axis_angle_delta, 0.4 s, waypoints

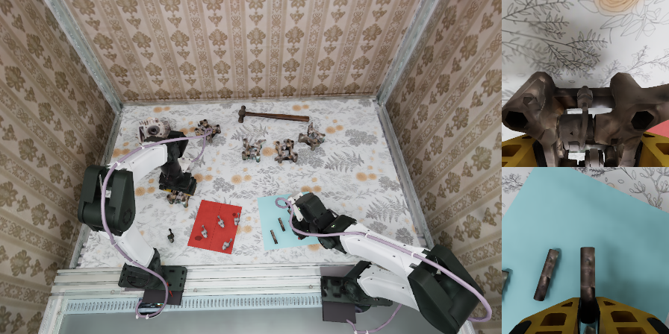R 199 -132 52, 44 33 -83, 61 -79 2, 9. L 277 265 60, -6 1 -100, -13 -99 0, 53. Camera -152 -30 946, 52 6 -85, 7 -100 -3

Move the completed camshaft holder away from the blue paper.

right position: -0.3 1.2 0.8; rotation: 0.36 -0.29 0.89 10.2; gripper: 0.0
left position: -2.4 5.8 1.0; rotation: -0.02 -0.24 0.97 15.1; gripper: 1.3
